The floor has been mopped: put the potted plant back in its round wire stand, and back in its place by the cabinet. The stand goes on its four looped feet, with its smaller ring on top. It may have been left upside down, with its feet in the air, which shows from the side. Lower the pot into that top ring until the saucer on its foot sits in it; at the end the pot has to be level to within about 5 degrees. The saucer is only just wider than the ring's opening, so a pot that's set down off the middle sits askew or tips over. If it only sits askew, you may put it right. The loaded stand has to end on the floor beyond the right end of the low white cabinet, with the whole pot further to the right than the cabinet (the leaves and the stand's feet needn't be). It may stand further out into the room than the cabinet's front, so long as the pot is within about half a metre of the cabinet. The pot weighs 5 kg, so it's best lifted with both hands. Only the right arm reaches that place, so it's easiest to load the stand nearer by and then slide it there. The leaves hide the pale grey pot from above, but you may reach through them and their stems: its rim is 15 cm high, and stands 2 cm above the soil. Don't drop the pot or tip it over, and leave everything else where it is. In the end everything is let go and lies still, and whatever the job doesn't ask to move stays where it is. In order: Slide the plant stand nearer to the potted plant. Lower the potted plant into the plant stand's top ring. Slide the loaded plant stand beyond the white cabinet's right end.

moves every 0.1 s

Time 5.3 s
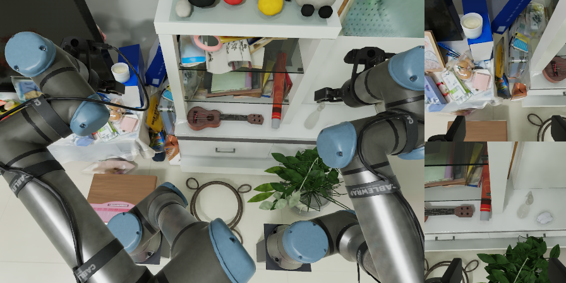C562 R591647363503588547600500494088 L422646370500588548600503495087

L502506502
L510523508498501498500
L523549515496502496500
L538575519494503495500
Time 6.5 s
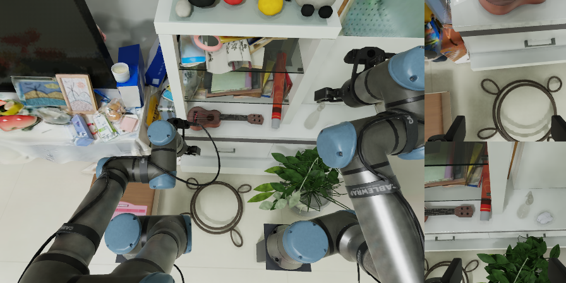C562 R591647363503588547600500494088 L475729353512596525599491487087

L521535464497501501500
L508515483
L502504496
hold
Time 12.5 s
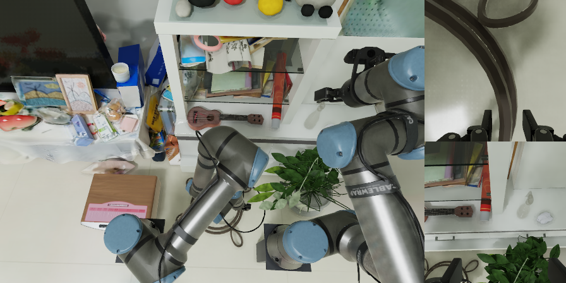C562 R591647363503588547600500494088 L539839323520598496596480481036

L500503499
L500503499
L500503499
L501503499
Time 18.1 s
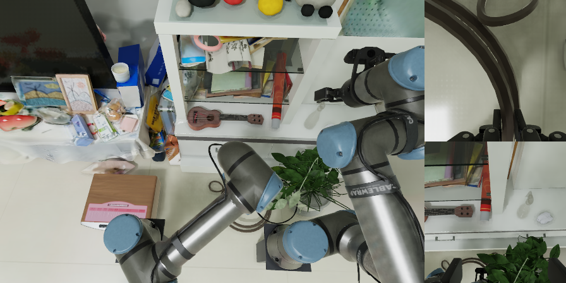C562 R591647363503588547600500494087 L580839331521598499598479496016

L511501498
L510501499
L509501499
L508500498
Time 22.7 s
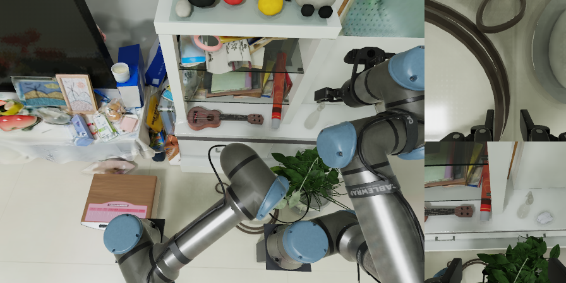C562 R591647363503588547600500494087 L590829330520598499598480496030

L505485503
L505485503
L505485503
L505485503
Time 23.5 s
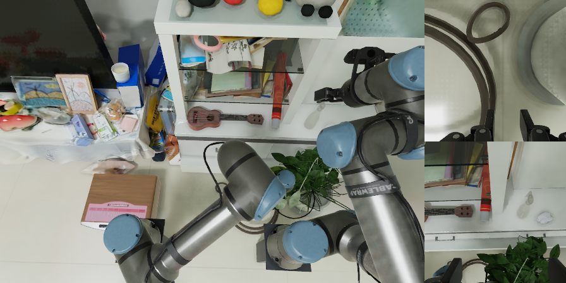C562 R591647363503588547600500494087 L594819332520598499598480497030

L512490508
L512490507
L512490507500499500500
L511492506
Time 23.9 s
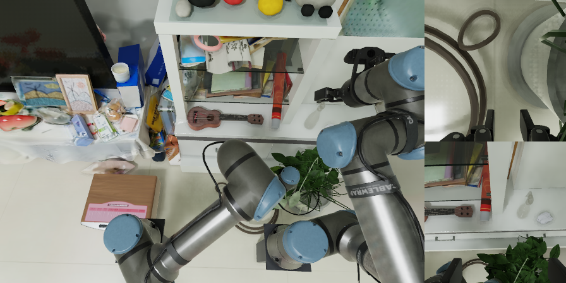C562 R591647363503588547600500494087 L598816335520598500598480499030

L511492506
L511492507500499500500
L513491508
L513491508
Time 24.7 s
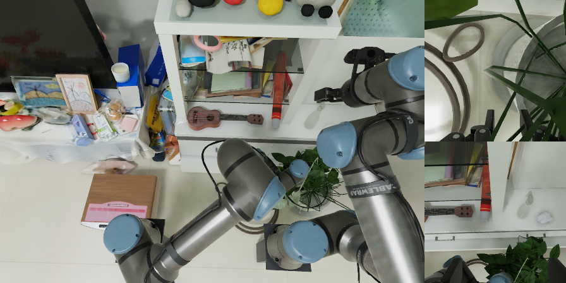C562 R591647363503588547600500494087 L606810341520598500598480501030

L512492507
L513492507
L512492507501499500500
L512492507
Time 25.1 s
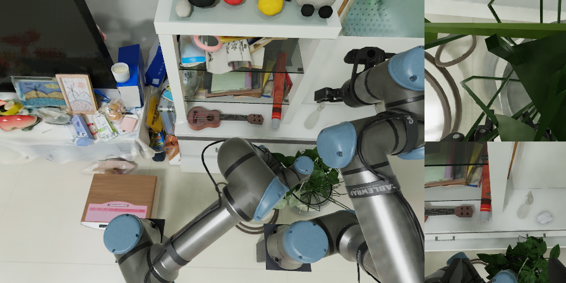C562 R591647363503588547600500494087 L611807343521598500598479502030

L512493507
L511494506500499500500
L506498503
L501502500
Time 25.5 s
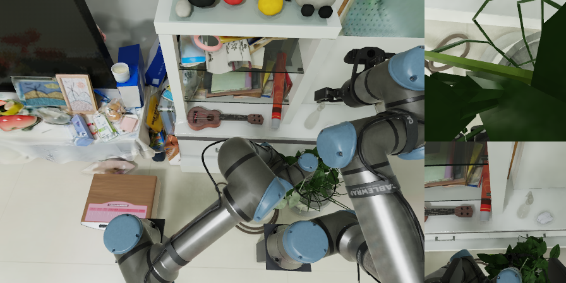C562 R591647363503588547600500494087 L614804346521598501598479503030

L499503498
L499503498
L499502499
L499502499
L499502499
hold
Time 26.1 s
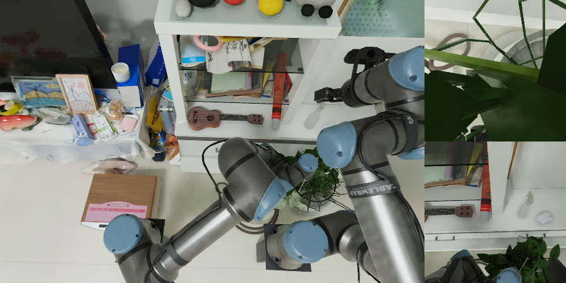C562 R591647363503588547600500494087 L614805345521598501598479503030

hold
R502506504499500500500
R508523513496499499500
R519549525492499498500
R533577532488498497500
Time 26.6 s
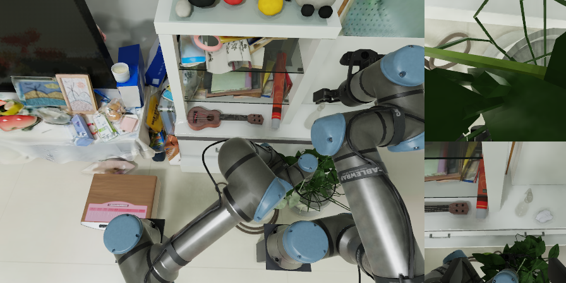C562 R595658369504591541600498495087 L614805345521598501598479503030

R547601531486498498500
R560620520484497500500
R568632503484497503500
R570636482484497506500
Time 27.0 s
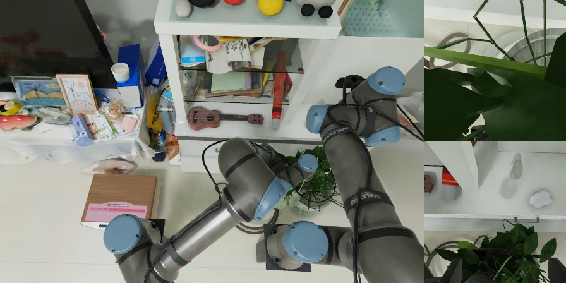C562 R616701374502597523600498499087 L614805345521598501598479503030

R565632463487497508500
R554619450489498509500
R540599446492498509500
R526575452494499508500
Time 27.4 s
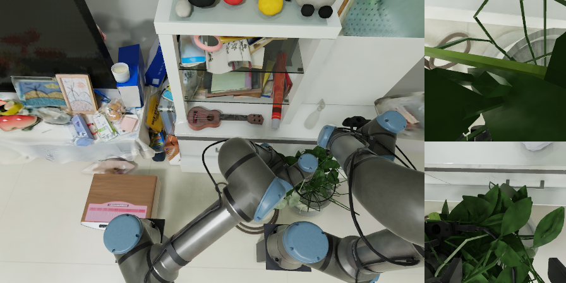C562 R635741358491599510600509501087 L614805345521598501598479503030

R514546467497499506500
R505521485
R501505496
hold
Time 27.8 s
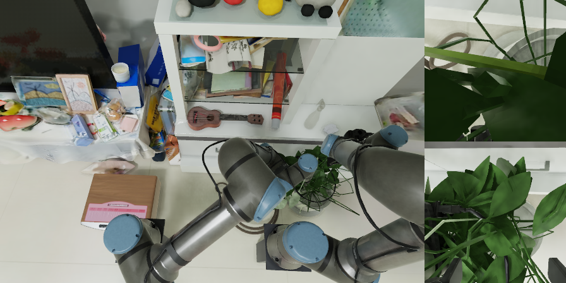C562 R637750352487599509599513501087 L614805345521598501598479503030

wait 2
R503505501
R512518503497500500500
R525537505495499500500
R537558505492499501500
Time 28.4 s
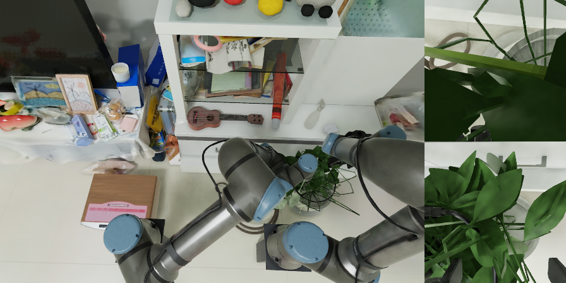C562 R642758353487599504599513501087 L614805345521598501598479503030

R543575501491498502500
R543587495490498503500
R539592487490497504500
R532588481491498504500
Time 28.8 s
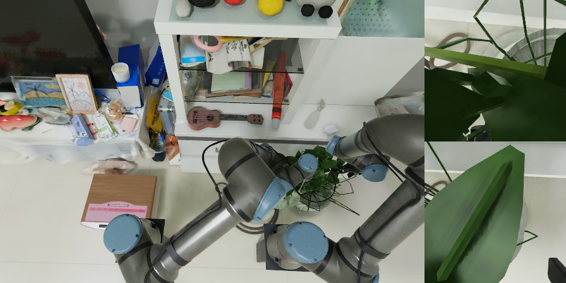C562 R657788351483598492598517502087 L614805345521598501598479503030

R523574480493498504500
R514549486496499502500
R506523493
R502506499
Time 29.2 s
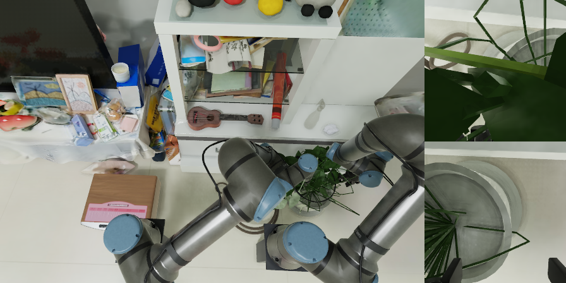C562 R662805346480597487598520502087 L614805345521598501598479503030

hold
hold
hold
R499506500500500500460 L500506500
R499512500500500500460 L500512500
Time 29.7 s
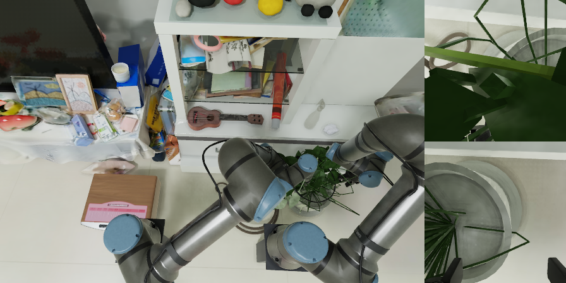C562 R662806346481597487598520502078 L614806345520598501598480503030

R498517501500500500460 L500516501
R499511501500500500460 L501510501
R498511501500500500476 L501509501
R498511501500500500483 L501510501
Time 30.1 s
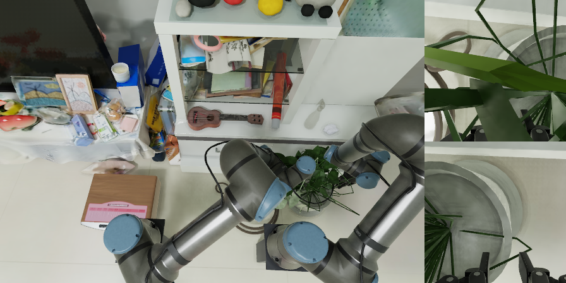C562 R661810346481597487598520503032 L613811345520598501598480503030

R498514501 L501512501
R499511501 L500511501
R499510501 L501509501
R499510501 L500509501
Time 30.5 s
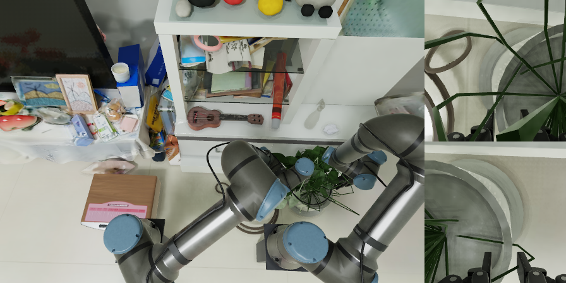C562 R661814346481597487598520503030 L613815345520598501598480503030

R499510500 L501508501
R499509500 L500508501
R499508500 L501507502
R500507501 L501506501
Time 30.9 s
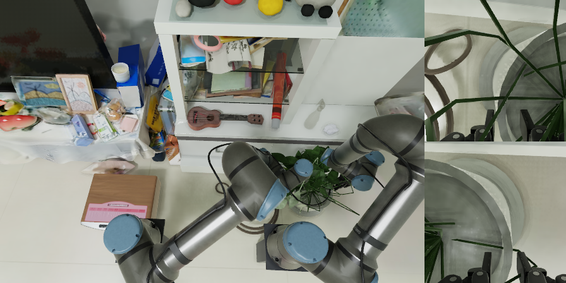C562 R661817346481597487598520503030 L613818345520598501598480503030

R500505501 L501504501
R500505501 L501504501
R500505500 L501503501
R500505501 L501504502
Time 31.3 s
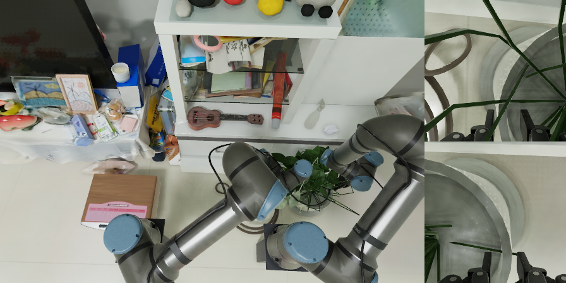C562 R661819346481597487598520503030 L613819345520598501598480503030

R500504501 L501503501
R500504501 L501503501
R499504500 L501502501
R499503500 L501502501
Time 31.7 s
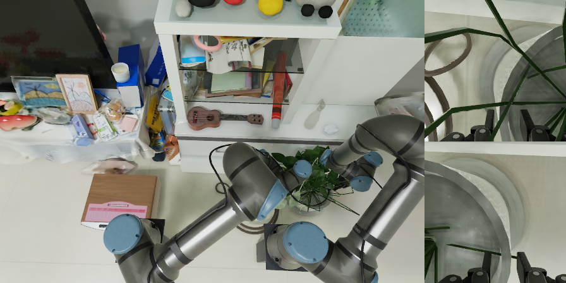C562 R661820346481597487598520503030 L613821345520598501598480503030

R500503500 L501502501
R500503500 L500502501
R500504500 L501502501
R500503500 L501503501
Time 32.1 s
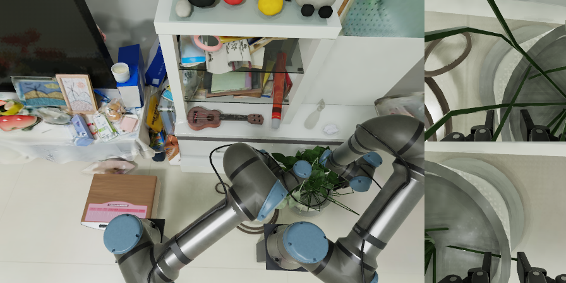C562 R661821346481597487598520503030 L613821345520598501598480503030

R500503500 L501503501
R500503501 L500502501
R500503501 L501502501
R500503500 L501502501
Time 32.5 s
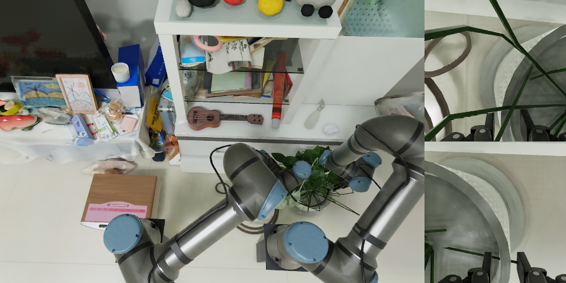C562 R661822346481597487598520503030 L613823345520598501598480503030

R500503500 L501502501
R500502500
hold
hold
hold
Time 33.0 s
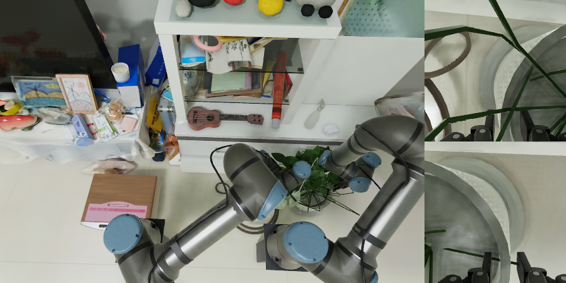C562 R661823346481597487598520503030 L614823345521598501598479503030

R500501501500500500489 L499500500500500500489
R499501501500500500489 L498500500500500500489
R499501500500500500490 L498501500500500500489
R499500500 L498500500
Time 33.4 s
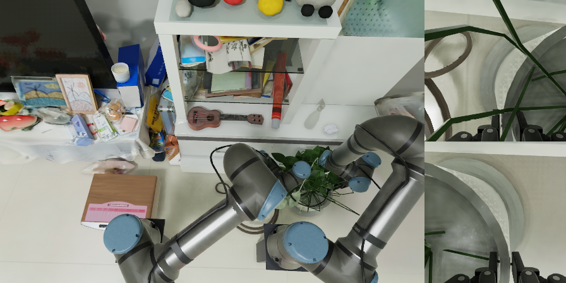C562 R661823346481597487598520503018 L613823345521598501598479503019

hold
hold
hold
hold
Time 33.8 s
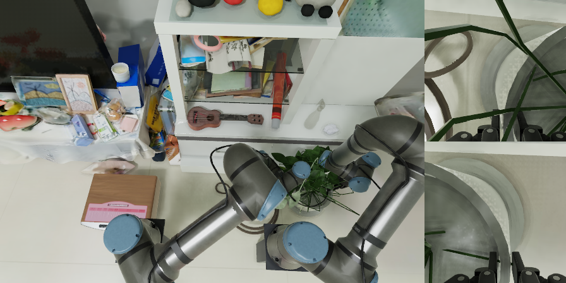C562 R660823346481597487598520503019 L613823345520598501598480503019

R500500500500500500481 L500499500500500500481
R500500500500500500481 L501499500500500500481
R500500500500500500481 L501499500500500500481
R500500500500500500485 L500500500500500500485
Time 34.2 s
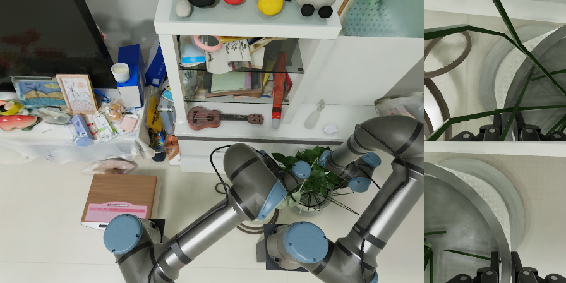C562 R660823346480597487598520503015 L613823345521598501598479503015

R500500500500500500485 L500500500500500500485
R500500500500500500485 L500500500500500500485
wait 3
R500499500 L500499500
hold
R500498500 L500498500
R500498500 L500498500
R501497500 L500497500
R501496500 L501496501
R501495501 L501495501
R502495501 L502494502
R502494502 L502493502
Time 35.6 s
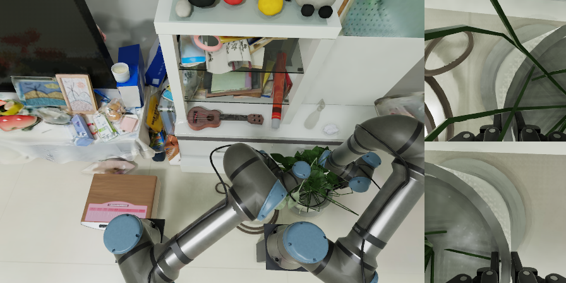C562 R660822346480597486598521502015 L613823344520598500598480503015

R503493502 L503492502
R503492502 L503490502
R503492502 L503490502
R503491502 L503489503
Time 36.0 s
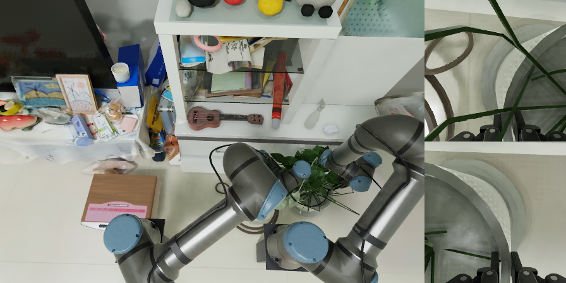C562 R660820346480597486598521502015 L613821344520598500598480503015

R503491502 L503489503
R503493502 L503491503
R502496501 L503493503
R503497501 L503495503
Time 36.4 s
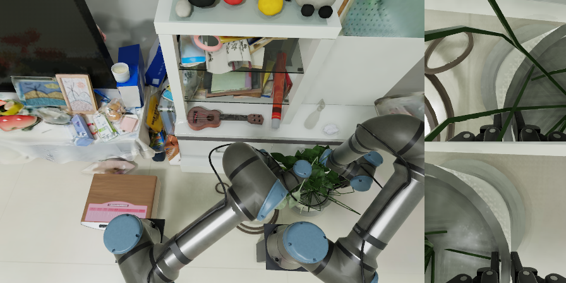C562 R660819346480597486598521502015 L613820344520598500598480503015

R503497501 L503495503
R503497502 L503495503
R503497502 L503495503
R503497502 L503495503
R503497502 L503495503
R503497502 L503495503
R503497502 L503495503
R503497502 L503495503
R503497502 L503495503
R503497502 L503495503
R503496502 L503494503
R503495502 L502493503
R503493502 L502491503
R503492502 L502490503
R504490502 L503488503
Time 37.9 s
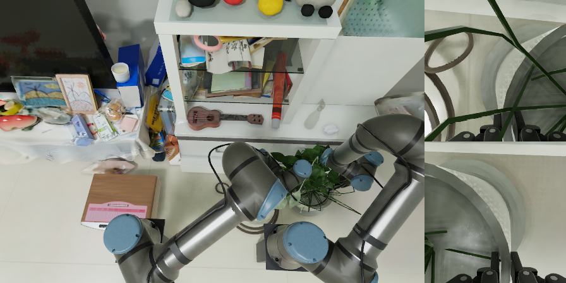C562 R660818346480597486598521502015 L612819344520598500598480503015

R503489502 L502486503
R503488501 L502485503
R502488501 L501486503
R502488501 L501486503
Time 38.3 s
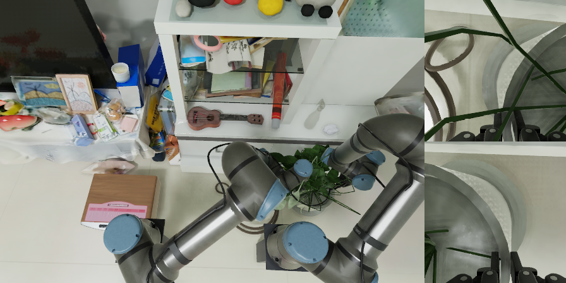C562 R659815346480597486598521502015 L612818343520598500598481503015

R500500500 L500500500500500500490
R500500500500500500490 L500500500500500500490
R502500502501500500493 L505499502
R502500502 L509500504
